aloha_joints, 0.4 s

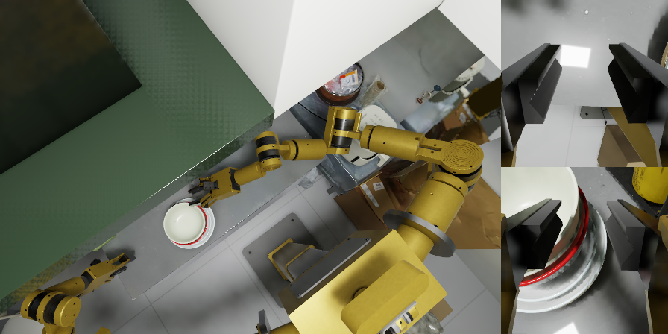R joints -32 98 46 -65 38 66 6, 447 208 161, 29 68 -67, 86 -49 -13, 34. L joints 34 29 -62 -98 -85 113 -54, 396 528 135, 4 -23 -97, 17 -96 23, 35. Camera 213 122 1244, 18 -14 -97, -59 -81 0
[0.587, 0.515, -1.076, -1.704, -1.477, 1.968, -0.934, 0.38, -0.566, 1.711, 0.795, -1.140, 0.667, 1.144, 0.103, 0.37]

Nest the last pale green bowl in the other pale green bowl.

[0.587, 0.515, -1.076, -1.704, -1.477, 1.968, -0.934, 0.40, -0.597, 1.482, 0.796, -1.471, 0.766, 1.268, 0.170, 0.40]
